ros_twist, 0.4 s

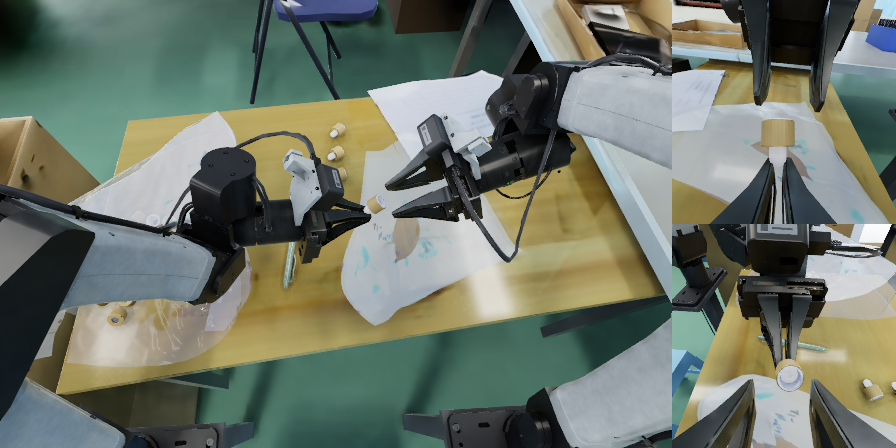R 289 -94 148, -11 90 -42, 99 12 0, 39. L 287 -45 110, 16 -97 -18, -98 -17 8, 9. Camera 52 12 551, 45 -5 -89, -5 -100 3

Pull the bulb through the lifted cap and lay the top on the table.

right_twist: {linear: {x: 0.004, y: -0.055, z: 0.033}, angular: {x: -0.07, y: 0.01, z: -0.13}}
right_gripper: {position: 0.039}
left_twist: {linear: {x: 0.081, y: 0.056, z: -0.067}, angular: {x: 0.62, y: 0.12, z: 0.16}}
left_gripper: {position: 0.000}
